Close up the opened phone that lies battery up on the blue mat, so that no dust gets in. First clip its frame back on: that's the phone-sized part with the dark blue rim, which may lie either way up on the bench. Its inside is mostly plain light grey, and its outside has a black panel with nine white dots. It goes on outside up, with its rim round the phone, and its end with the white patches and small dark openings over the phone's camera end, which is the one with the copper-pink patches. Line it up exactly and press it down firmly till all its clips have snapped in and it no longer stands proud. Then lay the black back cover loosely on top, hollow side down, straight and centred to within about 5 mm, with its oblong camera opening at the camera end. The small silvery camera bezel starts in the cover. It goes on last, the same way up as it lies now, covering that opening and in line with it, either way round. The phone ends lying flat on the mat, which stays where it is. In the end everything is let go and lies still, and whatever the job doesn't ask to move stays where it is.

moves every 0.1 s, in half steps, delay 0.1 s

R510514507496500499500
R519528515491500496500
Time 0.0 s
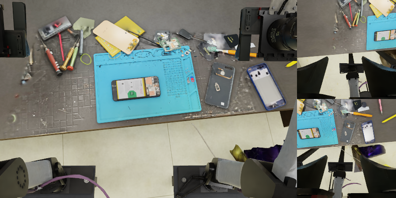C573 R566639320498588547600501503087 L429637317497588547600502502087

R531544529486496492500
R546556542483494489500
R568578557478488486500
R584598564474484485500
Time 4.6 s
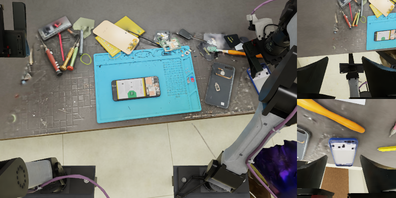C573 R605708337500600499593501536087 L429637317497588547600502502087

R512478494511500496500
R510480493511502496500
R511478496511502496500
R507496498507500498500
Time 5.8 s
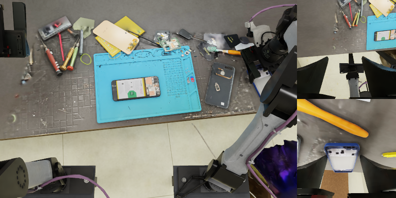C573 R606715335501600501593499537087 L429637317497588547600502502087

R494506498
R496506499
R497506498
R497506498
R497506498
R497506498
R497506498
R497506498
R497506498
R497506498499502502484
R498506496499502502484
R497506498499502502490
R496506499
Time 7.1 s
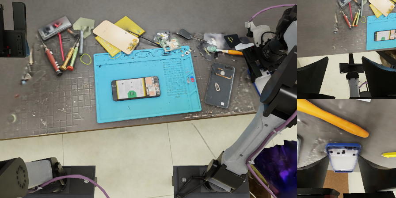C573 R606715335501600501593499537075 L429637317497588547600502502087

R496506499
R496506499
R496506499500502500507
R496506499
R497506498
R497506498
R497506498
R496506499
R496506499
R497506498
R502486507504502498500 L504502501504498495500
R507466518508500496500 L508504503506496492500
R508460519511500496500 L517508513515492481500
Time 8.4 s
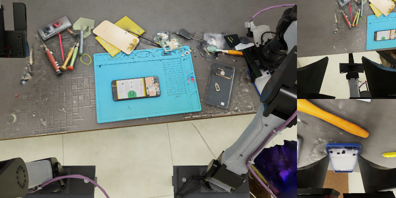C573 R606715335501600501593499537075 L429638317498589546600501502087

R510452520511500496500 L527506521523490473500
R505436519511502496500 L545510527530486455500
R503420522512502497500 L561514532535486441500
R491400521516504499500 L581518532534488423500
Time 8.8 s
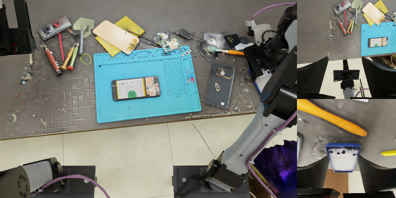C573 R606713336500600500593499537075 L432642323506582557599488506087

R481384521520504500500 L598520527532494411500
R456382512525510507500 L618516517526504404500
R437388500527518513500 L632510505518512401500
R410394499537524524500 L636506496509520399500
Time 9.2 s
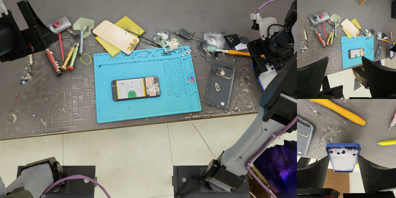C573 R604701335498600504594500534075 L444649330532562572587451504087

R390400496542528534500 L633504488502526401500
R382402490546534545500 L633514481490536404500
R380402489548536552500 L627522476479542406500
R374408484545532562500 L620526471470550414500
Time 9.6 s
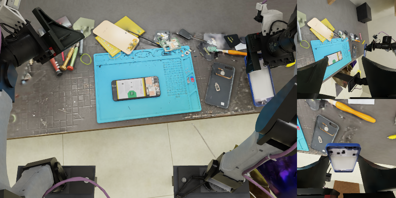C573 R589689333486596524597509523075 L462653334562533571557419488087

R370416486543528568500 L612536465459556421500
R369428490539524575500 L600538458453560434500
R373434491532520580500 L588540454450564444500
R369440493523512585500 L573538457452562458500
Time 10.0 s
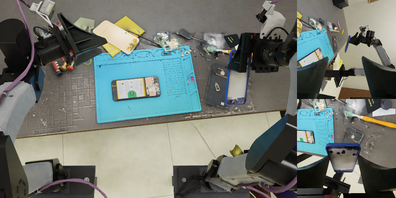C573 R571680331464581547593533515075 L478660333587510549521404483087

R364442494516506588500 L562538462453558469500
R364452497504500591500 L550534465460548480500
R364458494491494594500 L542532472467538487500
R366456494482486589500 L529520485476524492500
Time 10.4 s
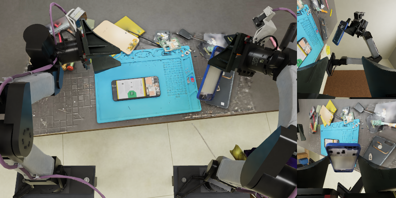C573 R554677332439557555575564516075 L488668329597501523502400496087

R370452492474480586500 L523512500486512495500
R376452494471474578500 L514502505494506498500
R382450493467470573500 L511498506
R387446499467464563500 L504492508
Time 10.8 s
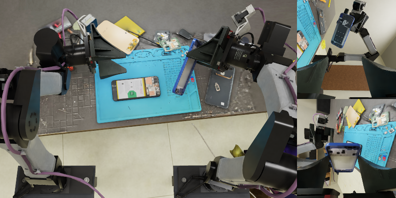C573 R536674335418533546545587519075 L491671327599501517500400504087

R391444505468460556500 L500492507
R394454504466456547500 L500492507
R396462501461452541500 L500492507
R402470493459452531500 L501492508
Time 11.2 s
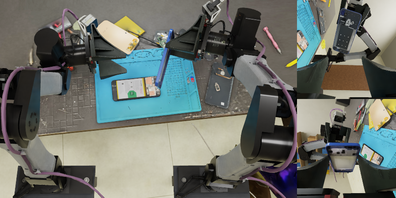C573 R518670339404513526519596522075 L492671327599501516500400504087

R408472488456454524500 L500492507
R423472482459460517500 L500494507
R436472479457466510500 L501496506
R453482479458480506500 L501496506
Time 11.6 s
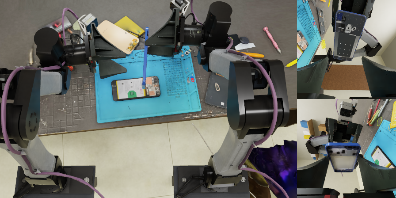C573 R503670338400503503503599515075 L492671327599500516500400504087

R462490484465490503500 L501494506
R476496489470496500500 L501494506
R485504493473498499500 L500494507
R491504496486500499500 L500494507
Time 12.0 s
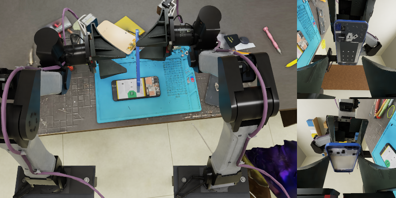C573 R498669336400501496500600503075 L492671327599500516500400504087

R492504497488500499500 L501494506
R495500496493500500500 L501494506
R500498497 L501494506
L501494506
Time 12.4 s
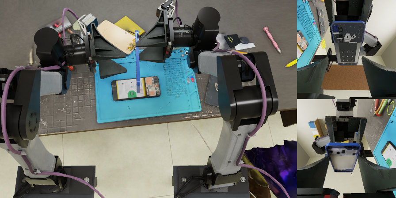C573 R498670336400501496501600499075 L492671327599500516500400504087

L500494507
L501496506
R497498500
hold
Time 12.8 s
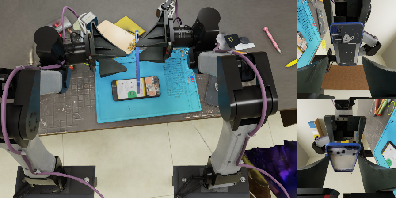C573 R498670335400501496501600498075 L492670328599500516500400503087

hold
hold
L503488500503500500500
L508476496
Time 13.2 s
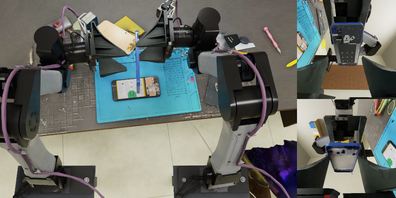C573 R498670335400501496501600497075 L492671328599500516500400503087

L509474494
L509470494
L514468495508498499500
L517468498508498499500
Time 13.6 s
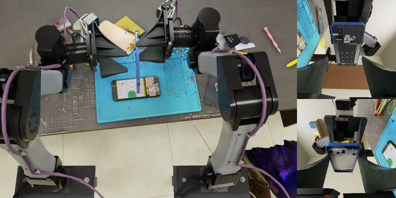C573 R498670335400501496501600497075 L492670328599501515500400506087

L523482500503496500500
L526494505500496500500
L527494508
L527494508
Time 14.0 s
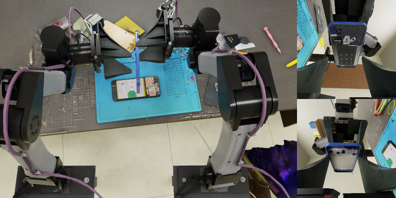C573 R498670335400501496501600497075 L496670327599501513500400507087

L521494509
L520496507500494500500
L514496508
L511496508
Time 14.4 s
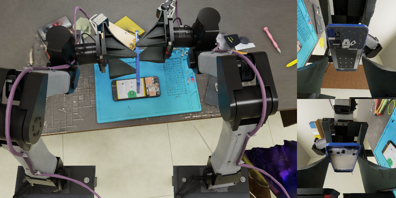C573 R498670335400501496501600497075 L499670327599501513500400507087

L504494508504496501500
L497494508507496500500
L498494506508496499500
L498494506508496499500
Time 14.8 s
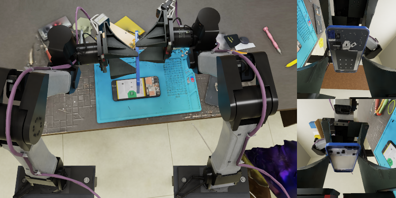C573 R498670335400501496501600497075 L499670327599501514500400509087

L499494504507496500500
L499498504
L499496504
L499496504506498499500
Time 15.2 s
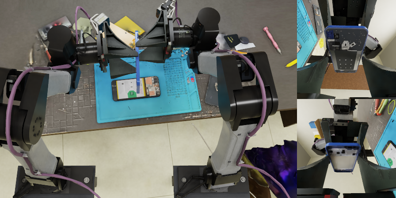C573 R498670335400501496501600497075 L499670327599501514500400507087

L499496504506498499500
L499496504506496499500
L499496504504496501500
L499496504
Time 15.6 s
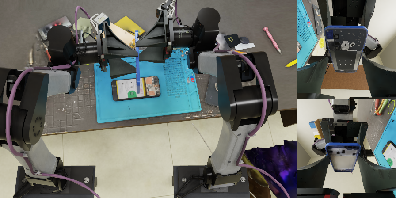C573 R498670335400501496501600497075 L499669327599501514500400507087

L499496504
L499494504507496500500
L499494504507496500500
L499494504507496500500
L500494503507496500500
L500494503507498500500
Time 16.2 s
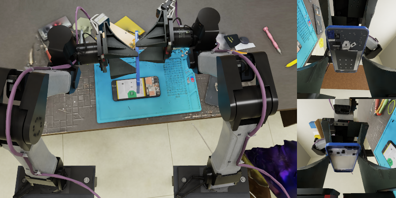C573 R498670335400501496501600497075 L499670327599501514500400508087

L500494503507498500500
L499494504506498499500
L499492504506498499500
L499494504506498499500
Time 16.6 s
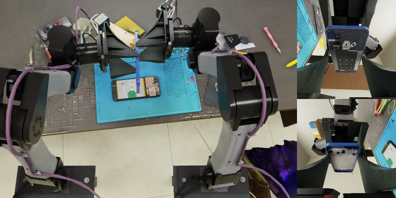C573 R498670335400501496501600497075 L499670327599501514500400507087

L500494503506498499500
L500494503506498499500
L499494504
L499494504
L499494504
L500494503506498499482
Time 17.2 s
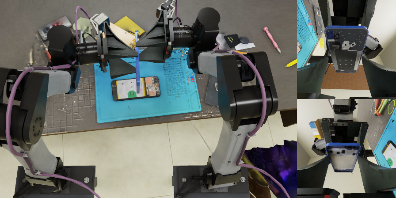C573 R498670335400501496501600497075 L499670327599501514500400507087

L500494503504496501482
L500496503503498500489
L499498502503498500495
L499498502502496501495
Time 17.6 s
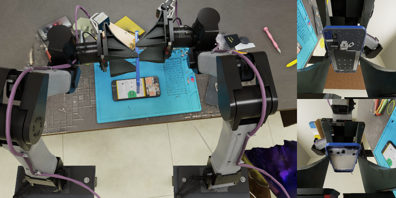C573 R498671336400501496501600497075 L499669327599501514500400505074

L499498502500498500495
L499498502503498500505
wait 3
R498498499502498501514
R500498500502498501513
R500502500498498499509
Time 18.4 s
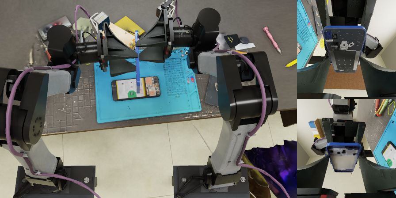C573 R498670335400500496500600499082 L499669327599501514500400505074

R500506500
hold
R501498498509500502500
R501498498507500500500
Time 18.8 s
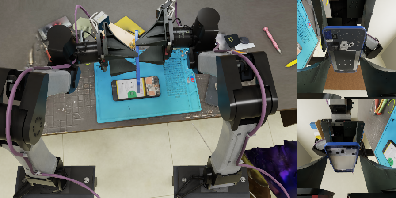C573 R498670336400501496501600496086 L499669328599501515500400504074

hold
R504494495503498500500
R508482493509498502500
R512480494510498500500
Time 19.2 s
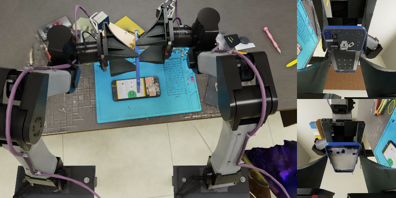C573 R498670336400500496501600497086 L499669328599501515500400504074

R516480492507500500500
R528482493509504502500
R540484493512506501500
R554490498498516499500 L505492496
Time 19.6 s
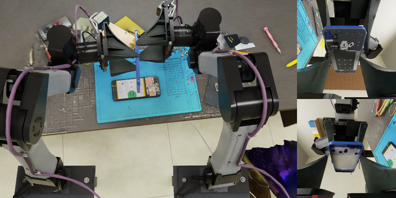C573 R499669335400500497500600500087 L499669328599501515500400504074

R560490503496522499500 L508484493500502503500
R553478503505524496500 L508470499507496508500
R545470504510526497500 L505452506520492510500
R545456507521538489500 L505432514541488522500
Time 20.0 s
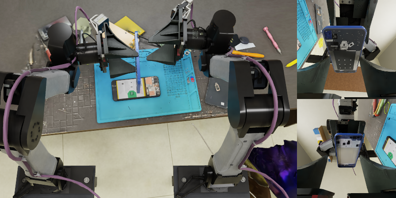C573 R507667336400501506501600493087 L499669327599505516503401512074

R550448513522546481500 L507422520554486531500
R567444521535556464500 L507426518572490547500
R580442531550560448500 L505436516584496562500
R597472534554554426500 L502470511590510574500
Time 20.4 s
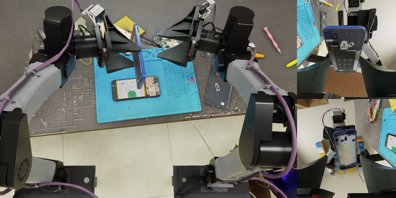C573 R514660336405513529509598484087 L499661327595522523521402507074

R610500534550546408500 L496498509592520583500
R622562528534528393500 L489544504587540594500
R631606522520514385500 L482576504579554601500
R633630511508490378500 L475598506572574603500
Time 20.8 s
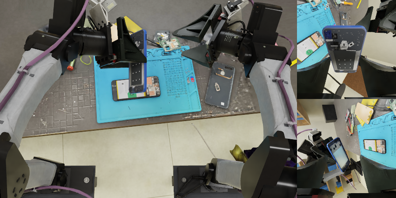C573 R528661337426546549545588485087 L499663323581554522558422476074

R633644501495474375500 L468618506563584606500
R634644489484456379500 L461624508554600601500
R637638482476444383500 L459618511546610598500
R623622478468434400500 L463608519536612585500
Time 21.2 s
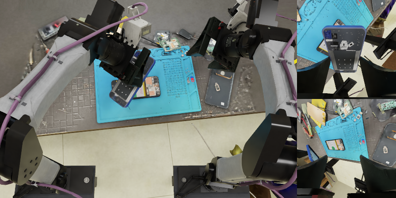C573 R546683335459584535586548485087 L496682319550586507567467434074

R611604477463432414500 L469598521525610577500
R589580482467440435500 L477576523516590558500
R573560487475450451500 L486560525510572543500
R549548485481464468500 L498538526509548524500
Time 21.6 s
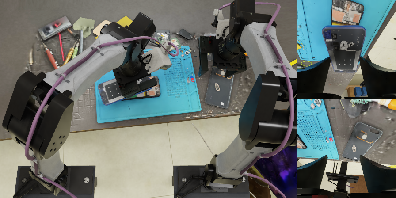C573 R560701331490599508599510508087 L492699319516599498532492406074

R533544480485476481500 L509526524509532512500
R519532482488484489500 L512514517505520506500
R511526483491490496500 L513510513503512502500
R508520483492492497500 L512506507502508501500
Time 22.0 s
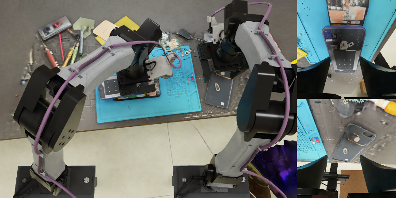C573 R565706330499600502598500517087 L491704321508600499518497402074

R508516483493494500500 L512504507502506501500
R506516482493496500500 L514502505500506500500
R505514484493496500500 L514502505500506500500
R505514484493496500500 L514502505500506500500
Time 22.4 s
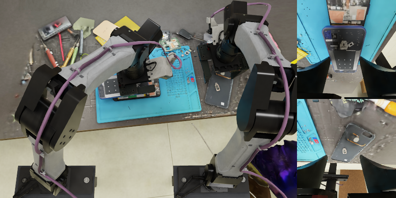C573 R565706330500600502598500518087 L490704322507600499517498402074

R505514486493496500500 L515502504
R504514485493496500500 L515502504
R504514485493496500500 L515502504
R504514485492496501500 L514502505
R504514485492496501500 L514502505
R504514485492496501500 L510502503
R504512485494496501500 L509502502
R504512485494496501500 L509500502
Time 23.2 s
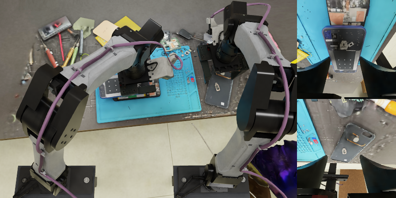C573 R566706330500600501598499519087 L491704322507600499516498401074

R503510487494498501500 L507500500
R503508490 L506500502
R503508490 L504500501
R503508490 L504502501
R502508491 L504502501
R500508490 L504502501
R502508491 L504500501
R503508490 L504500501
R503508490 L504500501
R503508490 L504500501
R502508491 L504500501
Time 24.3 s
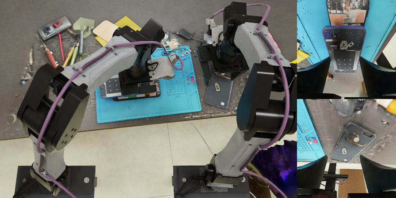C573 R566707329500600501598500519087 L492704322507600499516498401074

R500508490 L503502500
R500508490 L503502500
R502508491
R504498491500498500460 L512494507502500497500
R508486493506500499460 L519486515506498495500
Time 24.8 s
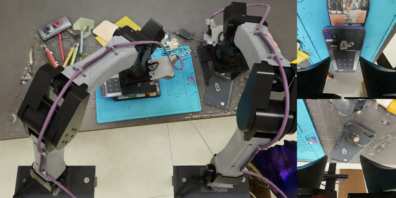C573 R566707329500600501598500519078 L492704322507600499515498401074

R507488488504498501460 L525490514506498495500
R507488488506496499479 L527498508505498496500
R508494489506496499487 L533506503
R508500489 L536512500502498497500
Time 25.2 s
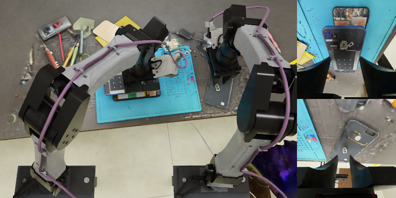C573 R565708327500600500598500521029 L495703324509600502514501401074

R507516488500498500500 L536512500
R507528488497500500500 L533512500
R507528490 L518520493500496500500
R507530490 L505528486496496502500
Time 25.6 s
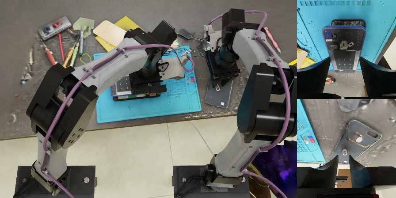C573 R566711326500600501598500522028 L500705324511599503513502401074

R507528488 L497526485495496504500
R506522489 L491528483494496505500
R507516490 L491526483495496504500
R506512492 L489524482495496504500
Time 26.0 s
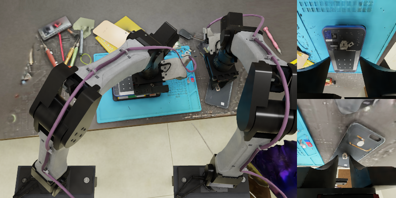C573 R566713326500600500598500522028 L502706324511599504513503401074

R504510498 L489520482494498505500
R500506503500500500500 L491516483494500505500
R502508504 L491516486495500504500
R502508504 L491516486495500504500
R502508504 L491516486495500504500
R502506504 L491516486495500504500
R502506504 L491514486495500504500
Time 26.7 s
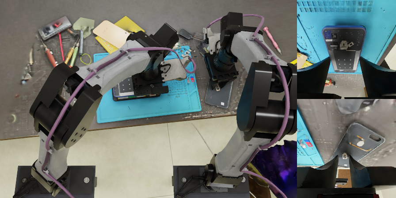C573 R566714326500600500598500522028 L502707324511599504513502401074

R500506503 L493512487
R500506503 L494510491
R500506503 L496508492
R503506502 L498506493
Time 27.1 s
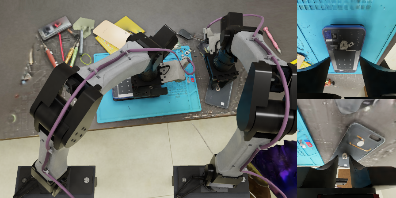C573 R566714326500600500598500522028 L501708323510599503513501401074

R503506502 L498506493
R500506503 L498506493
R500506503 L498506493
R502506501 L498506493
R502506501 L498506493
R502506501 L498504496
R500506503
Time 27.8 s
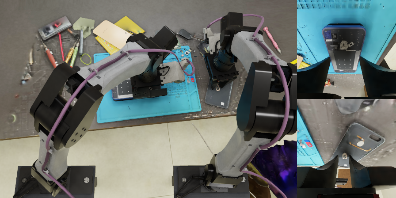C573 R566714326500600500598500522028 L500709322510600502513501401074

R500506503
R500506503
R500506503500500500482
R502506501500500500482
R500506500499500502490
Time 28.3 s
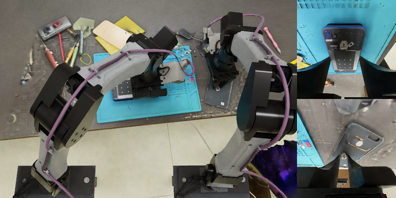C573 R566713326501600501598498522016 L500709322509600502513501401074

R498508499
R498506499
R498506499
R498506499
R498506499
R498506499
R498506499
R498506499
R498506499
R498506499
R498506499
R499490504502500501500 L500502500
R502474511506500499500
R502470511507500500500 L500504500
R500468513508500499500 L500506500
R500462510507500500500 L500506500
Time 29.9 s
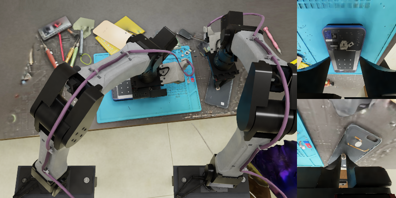C573 R566713327502600502598498522012 L500709322509600502513501401074

R500454510507500500500 L500508500
R506444515509500502500 L500506500
R512438517511502506500 L500504500
R540450523508504506500 L498516493496500502500
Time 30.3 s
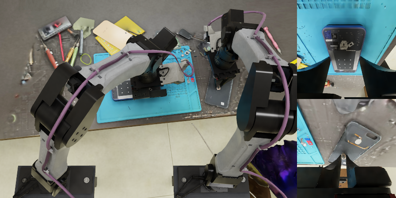C573 R566711327501600500598499522012 L500710322509600502513501401074

R566466525504506505500 L493526487492500504500
R599478528501506506500 L489540479488500506490
R620494524498506506500 L485552471484500508490
R623502513498504506500 L479564461480500510490
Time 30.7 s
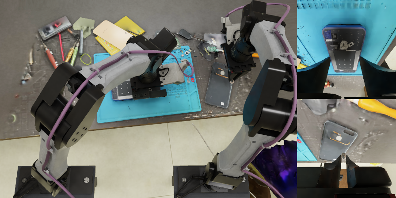C573 R579707331501600501599499515012 L500711322509600502513500401074

R617504509501502506500 L475574453475502513490
R584508509504498505500 L472578448472500514490
R559512512506496505500 L470586444469500514490
R523520503504494505500 L470586444470500513490
